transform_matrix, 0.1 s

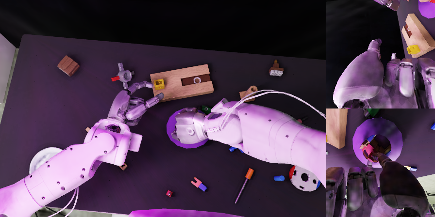R 414 -2 65, 32 10 -94, 8 -99 -8, 6, tips -40 -88 193, -39 -102 194, -24 -78 97, -4 -79 90, 16 -86 80. L 489 101 166, 48 -85 -23, 58 50 -64, 59, tips -51 67 197, -50 138 198, -24 82 99, -5 83 92, 16 87 82. Camera 238 50 953, 26 3 -97, 11 -99 0
right matrix: 0.943 0.084 0.321 0.414 0.054 -0.993 0.101 -0.002 0.327 -0.078 -0.942 0.065; gripper: 0.006; thumb: -0.040 -0.088 0.193; index: -0.039 -0.102 0.194; middle: -0.024 -0.078 0.097; ring: -0.004 -0.079 0.090; little: 0.016 -0.086 0.080
left matrix: -0.659 0.581 0.477 0.489 -0.176 0.498 -0.849 0.101 -0.731 -0.644 -0.226 0.166; gripper: 0.059; thumb: -0.051 0.067 0.197; index: -0.050 0.138 0.198; middle: -0.024 0.082 0.099; ring: -0.005 0.083 0.092; little: 0.016 0.087 0.082

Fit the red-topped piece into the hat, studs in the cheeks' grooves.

right matrix: 0.944 0.084 0.318 0.412 0.055 -0.994 0.099 0.002 0.324 -0.076 -0.943 0.065; gripper: 0.000; thumb: -0.040 -0.088 0.194
left matrix: -0.660 0.581 0.477 0.489 -0.176 0.498 -0.849 0.101 -0.731 -0.644 -0.227 0.166; gripper: 0.061; thumb: -0.050 0.067 0.197; index: -0.050 0.137 0.198
